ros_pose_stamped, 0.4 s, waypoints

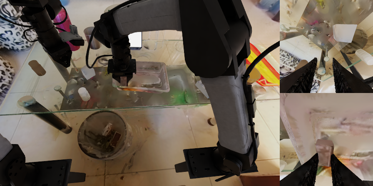R 322 12 28, -1 0 -100, -3 -100 0, 29. L 385 242 82, -1 1 -100, -76 -65 0, 40. Camera -23 -9 458, 54 -8 -84, -8 -100 4
right_pose: {position: {x: 0.3220, y: 0.0122, z: 0.0284}, orientation: {x: 1.000, y: -0.017, z: -0.003, w: 0.001}}
right_gripper: {position: 0.0292}
left_pose: {position: {x: 0.3847, y: 0.2422, z: 0.0816}, orientation: {x: -0.909, y: 0.418, z: 0.007, w: 0.002}}
left_gripper: {position: 0.0399}

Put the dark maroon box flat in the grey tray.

right_pose: {position: {x: 0.3220, y: 0.0122, z: 0.0282}, orientation: {x: 1.000, y: -0.017, z: -0.003, w: 0.001}}
right_gripper: {position: 0.0424}
left_pose: {position: {x: 0.3847, y: 0.2423, z: 0.0816}, orientation: {x: -0.909, y: 0.417, z: 0.007, w: 0.002}}
left_gripper: {position: 0.0406}
